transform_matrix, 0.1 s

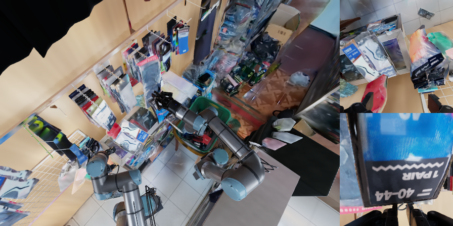R 463 -53 634, 92 40 6, -40 91 6, 18. L 376 364 426, 48 -2 -88, 1 100 -1, 88. Camera -45 150 1501, 37 -22 -90, -52 -86 0
right matrix: 0.025 -0.399 0.916 0.463 0.081 0.914 0.396 -0.053 -0.996 0.065 0.055 0.634; gripper: 0.018
left matrix: -0.876 0.006 0.483 0.376 -0.001 1.000 -0.016 0.364 -0.483 -0.014 -0.876 0.426; gripper: 0.088

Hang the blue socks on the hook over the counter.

right matrix: 0.212 -0.451 0.867 0.496 0.087 0.892 0.443 0.022 -0.973 -0.019 0.228 0.699; gripper: 0.000
